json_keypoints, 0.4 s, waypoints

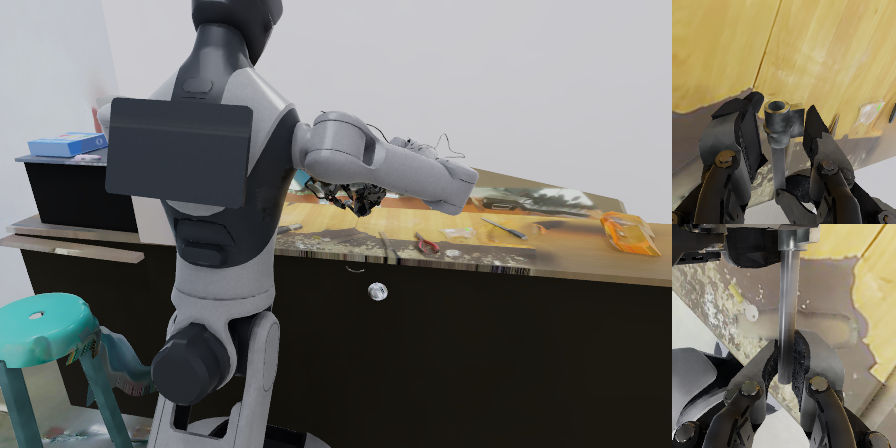R 435 -203 90, 7 60 -80, 51 -71 -48, 10. L 507 -154 95, 45 -43 -78, 41 -68 61, 27. Camera -807 -442 554, 90 23 -37, 24 -97 -1
{"right": {"points": [426.7, -274.9, 185.8, 427.7, -192.6, 97.2, 443.1, -214.0, 82.6]}, "left": {"points": [453.1, -102.0, 188.5, 516.8, -169.6, 109.0, 497.5, -137.7, 80.3]}}

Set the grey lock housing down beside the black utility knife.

{"right": {"points": [418.7, -278.3, 185.4, 422.4, -201.5, 92.8, 432.8, -215.8, 83.4]}, "left": {"points": [451.3, -95.9, 188.6, 511.0, -149.6, 98.8, 501.5, -136.6, 86.9]}}
